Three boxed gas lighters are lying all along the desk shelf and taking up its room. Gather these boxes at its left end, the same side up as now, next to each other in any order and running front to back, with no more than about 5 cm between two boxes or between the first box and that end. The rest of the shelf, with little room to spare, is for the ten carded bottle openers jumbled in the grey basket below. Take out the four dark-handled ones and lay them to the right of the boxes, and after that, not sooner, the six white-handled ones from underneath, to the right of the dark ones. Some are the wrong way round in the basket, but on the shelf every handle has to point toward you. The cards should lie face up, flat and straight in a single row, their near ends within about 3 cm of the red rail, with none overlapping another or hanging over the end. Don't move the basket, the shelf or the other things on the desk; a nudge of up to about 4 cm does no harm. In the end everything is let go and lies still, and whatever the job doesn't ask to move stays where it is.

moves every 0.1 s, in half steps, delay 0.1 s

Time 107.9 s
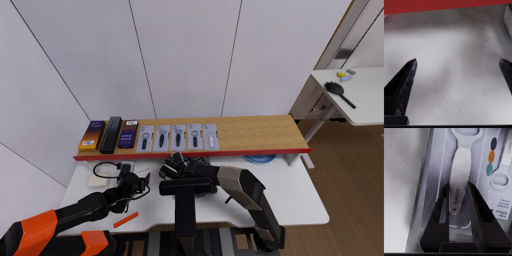C551 R489691342487583554592490537019 L443677335505559580600500494092

R498494500
R498494500
R498492500
R498494500
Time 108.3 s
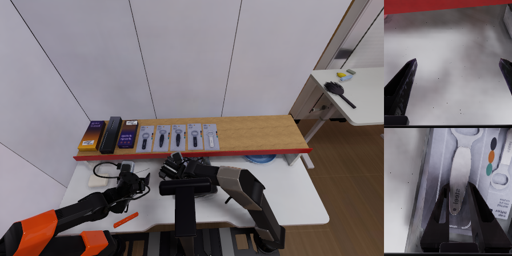C551 R489691342487583555592490537019 L443677335505559580600500494092

hold
hold
hold
R511496491
R524494480
